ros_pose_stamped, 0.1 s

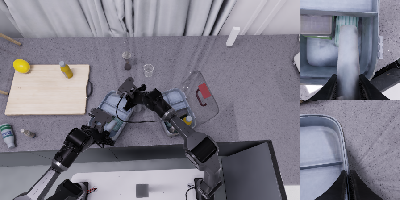R 396 55 92, 36 49 -79, 79 -61 -1, 3. L 221 149 119, 30 -19 -93, -49 -87 2, 24. Camera -1 0 1013, 38 -5 -92, -4 -100 4
right_pose: {position: {x: 0.3958, y: 0.0549, z: 0.0924}, orientation: {x: -0.851, y: -0.415, z: -0.285, w: 0.147}}
right_gripper: {position: 0.0032}
left_pose: {position: {x: 0.2206, y: 0.1494, z: 0.1194}, orientation: {x: 0.951, y: -0.250, z: 0.175, w: 0.056}}
left_gripper: {position: 0.0240}

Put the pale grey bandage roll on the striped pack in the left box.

right_pose: {position: {x: 0.3951, y: 0.0549, z: 0.0895}, orientation: {x: -0.851, y: -0.423, z: -0.275, w: 0.143}}
right_gripper: {position: 0.0000}
left_pose: {position: {x: 0.2409, y: 0.1376, z: 0.0913}, orientation: {x: 0.947, y: -0.257, z: 0.182, w: 0.064}}
left_gripper: {position: 0.0000}
